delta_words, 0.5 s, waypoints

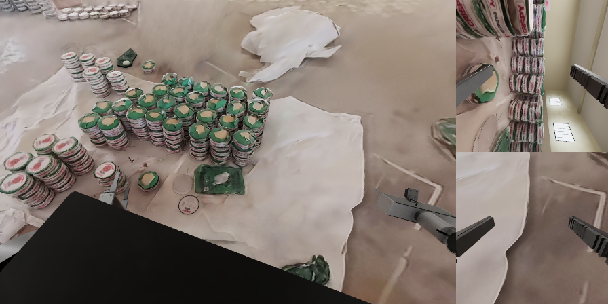R 559 686 346, 24 67 70, 95 -1 -32, 92. L -404 714 414, -11 9 99, 1 -100 9, 92. Base. Head 20 52. Camera 848, -1 79 62, 100 1 0

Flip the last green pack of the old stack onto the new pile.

R right 0 tipaway 0 L right 31 down 39 away 2 tipnear 9 cw 14 tipleft 54 B500500500 E499499
